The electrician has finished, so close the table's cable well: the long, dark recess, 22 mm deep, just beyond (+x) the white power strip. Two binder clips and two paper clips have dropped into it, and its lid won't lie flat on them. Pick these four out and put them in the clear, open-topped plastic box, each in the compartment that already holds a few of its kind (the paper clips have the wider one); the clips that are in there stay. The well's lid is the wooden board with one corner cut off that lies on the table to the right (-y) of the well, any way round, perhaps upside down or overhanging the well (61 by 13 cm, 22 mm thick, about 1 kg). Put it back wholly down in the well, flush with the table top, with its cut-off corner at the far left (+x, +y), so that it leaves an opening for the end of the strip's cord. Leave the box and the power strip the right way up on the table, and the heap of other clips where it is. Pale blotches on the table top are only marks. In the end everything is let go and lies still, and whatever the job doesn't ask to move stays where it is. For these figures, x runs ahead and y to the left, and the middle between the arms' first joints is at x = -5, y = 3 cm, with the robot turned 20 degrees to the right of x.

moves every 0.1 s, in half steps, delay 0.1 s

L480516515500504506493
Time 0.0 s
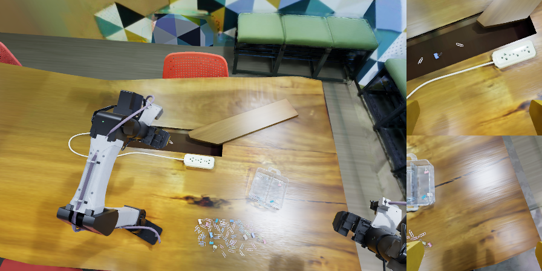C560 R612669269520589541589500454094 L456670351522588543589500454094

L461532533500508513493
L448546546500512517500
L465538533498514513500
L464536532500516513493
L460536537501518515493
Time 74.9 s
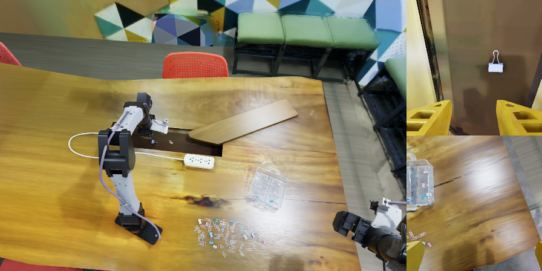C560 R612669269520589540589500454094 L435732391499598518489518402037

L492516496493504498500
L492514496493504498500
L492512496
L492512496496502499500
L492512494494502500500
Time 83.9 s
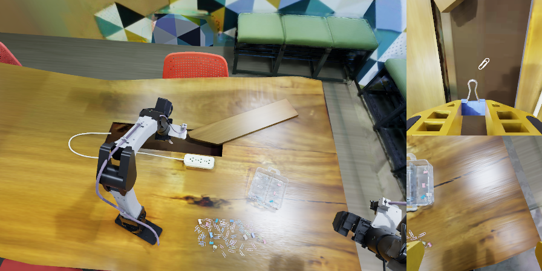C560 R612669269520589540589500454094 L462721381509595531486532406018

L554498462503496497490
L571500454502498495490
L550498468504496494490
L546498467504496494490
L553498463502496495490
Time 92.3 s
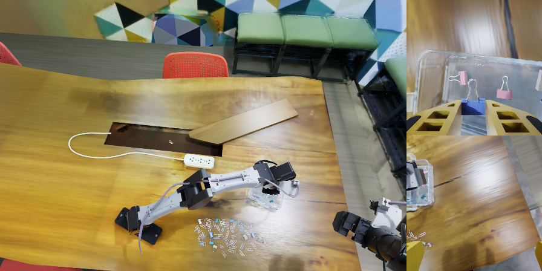C560 R612669269520589540589500454094 L583737321546588512470528409018

L495534493498500507490
L495526493
L497522492
L497520492499500504514
L497520492499500504511
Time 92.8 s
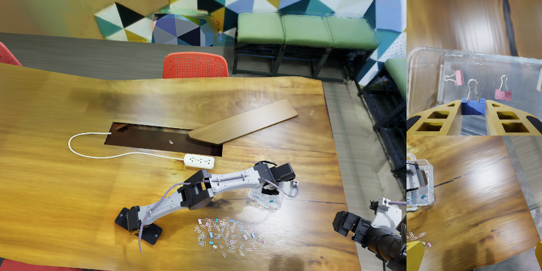C560 R612669269520589540589500454094 L583739321545589511470527409018

L497520492499498504508
L497520492
L498520494
L498520494
L497520492
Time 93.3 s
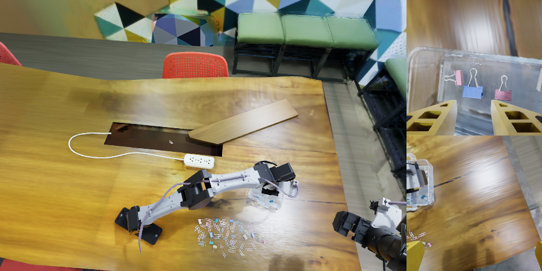C560 R612669269520589540589500454094 L583739321545589511470527408028

L497520492
L497520492
L498520494
L497520492
L498518494
L497516497
L497516499
L497516499
L497516499
L497516499
L497516499
L497516499
L497514499
L497512499
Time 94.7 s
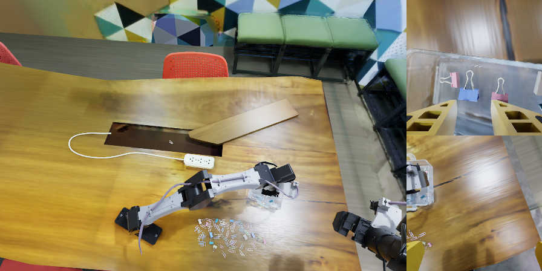C560 R612669269520589540589500454094 L583740320545589511470526408028

L498512501
L496510501
L497506503
L497504503
L497502503
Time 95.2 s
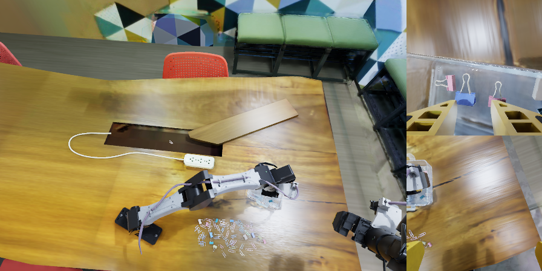C560 R612669269520589540589500454094 L583741319544589511470526408028

L497502503
L497502503
L497502503
L497502503
L497504503
L501456504504500492500
L504410505505500483500
L488372515510500480500
L476334528514500474500
L484348527515502476500
L470382534517502483500
L445434549519502493500
